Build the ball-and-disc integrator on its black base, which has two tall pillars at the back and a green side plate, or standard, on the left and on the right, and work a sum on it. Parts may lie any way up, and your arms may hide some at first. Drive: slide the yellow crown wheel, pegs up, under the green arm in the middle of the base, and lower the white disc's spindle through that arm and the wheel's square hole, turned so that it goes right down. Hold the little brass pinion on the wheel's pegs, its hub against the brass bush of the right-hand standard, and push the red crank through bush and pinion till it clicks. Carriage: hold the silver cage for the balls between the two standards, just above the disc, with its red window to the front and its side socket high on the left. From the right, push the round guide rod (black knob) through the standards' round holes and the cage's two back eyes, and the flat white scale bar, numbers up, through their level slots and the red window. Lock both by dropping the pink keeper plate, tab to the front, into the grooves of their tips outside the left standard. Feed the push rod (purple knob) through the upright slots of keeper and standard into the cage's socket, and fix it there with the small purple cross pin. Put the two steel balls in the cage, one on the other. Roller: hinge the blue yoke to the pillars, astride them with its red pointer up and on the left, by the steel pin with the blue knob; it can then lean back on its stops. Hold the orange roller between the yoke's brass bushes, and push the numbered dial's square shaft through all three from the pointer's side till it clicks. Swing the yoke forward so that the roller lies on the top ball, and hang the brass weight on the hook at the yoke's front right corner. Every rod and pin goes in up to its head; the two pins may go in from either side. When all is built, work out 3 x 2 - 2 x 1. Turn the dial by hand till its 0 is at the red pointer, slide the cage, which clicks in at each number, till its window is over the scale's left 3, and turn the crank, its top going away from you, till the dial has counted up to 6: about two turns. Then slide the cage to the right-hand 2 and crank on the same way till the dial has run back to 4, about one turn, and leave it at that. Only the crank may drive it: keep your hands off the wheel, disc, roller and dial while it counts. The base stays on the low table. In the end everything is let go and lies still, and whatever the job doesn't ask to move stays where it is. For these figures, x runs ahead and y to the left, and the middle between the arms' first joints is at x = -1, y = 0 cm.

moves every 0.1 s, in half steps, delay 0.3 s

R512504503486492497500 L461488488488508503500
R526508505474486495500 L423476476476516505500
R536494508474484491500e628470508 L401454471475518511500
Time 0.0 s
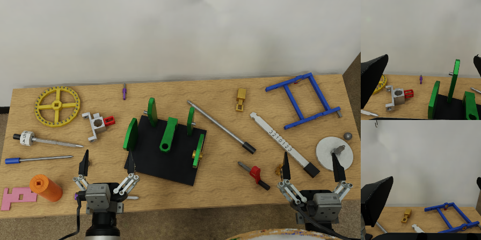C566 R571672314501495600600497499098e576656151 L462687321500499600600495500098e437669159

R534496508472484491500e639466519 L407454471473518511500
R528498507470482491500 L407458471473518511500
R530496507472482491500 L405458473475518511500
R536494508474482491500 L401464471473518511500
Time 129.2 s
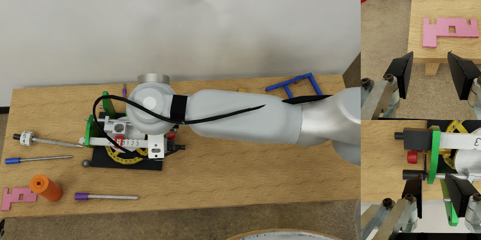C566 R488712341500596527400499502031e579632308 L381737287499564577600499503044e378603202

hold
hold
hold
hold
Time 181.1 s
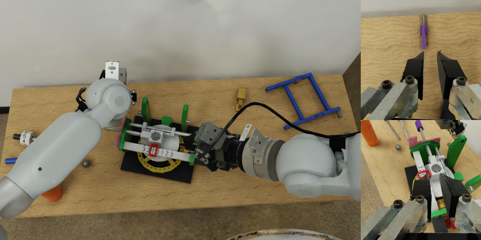C566 R503688324432563537546498589017e634602280 L461734379498587549600502500018e411658268

L488500501
L488500501
L490500502
L494500502
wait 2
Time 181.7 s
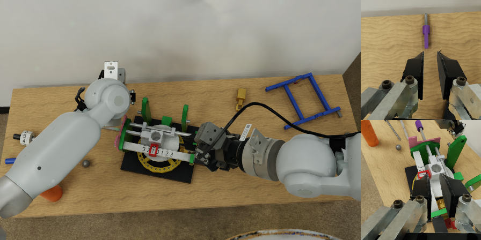C566 R503688324432563537546498589017e634602280 L459734379497587549600503501018e410658268

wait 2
L498518510500498500500
L495536520500496500500
L499542520
L501536518e509478528
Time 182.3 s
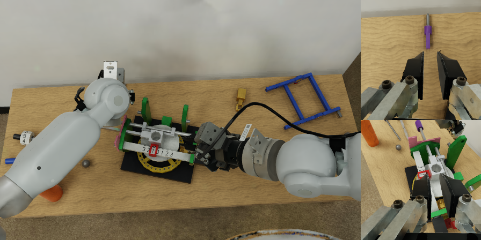C566 R503688324432563537546498589017e634602280 L459734379497587549600503501018e411658268

L499526516e503468528
L495518514
L498514508
L506510504
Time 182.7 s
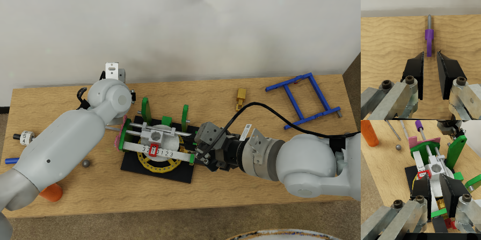C566 R503688324432563537546498589017e634602280 L458742384496587549600503503018e413657272

L506504502e497482512
L506502500e495480512
hold
hold
